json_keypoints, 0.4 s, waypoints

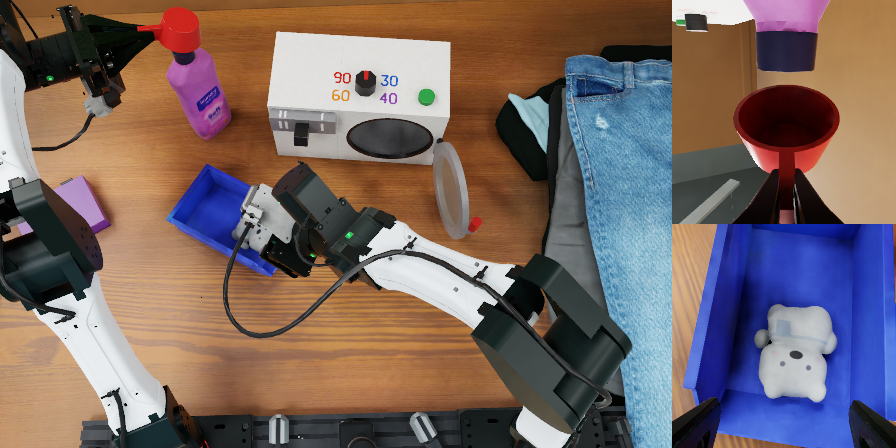R 293 116 76, 27 56 -78, 90 -43 0, 61. L 510 271 269, 39 -91 -11, 92 40 -2, 7. Camera 28 28 894, 33 -1 -95, -2 -100 0
{"right": {"points": [261.1, 48.4, 170.3, 256.4, 133.3, 76.5, 329.8, 98.6, 76.5]}, "left": {"points": [463.2, 380.8, 282.6, 522.6, 276.7, 268.5, 498.3, 266.1, 269.1]}}

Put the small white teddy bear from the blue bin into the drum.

{"right": {"points": [267.8, 61.0, 141.3, 267.1, 146.3, 47.6, 339.0, 107.9, 47.5]}, "left": {"points": [462.6, 385.1, 269.3, 519.0, 279.7, 254.8, 500.6, 271.7, 255.2]}}
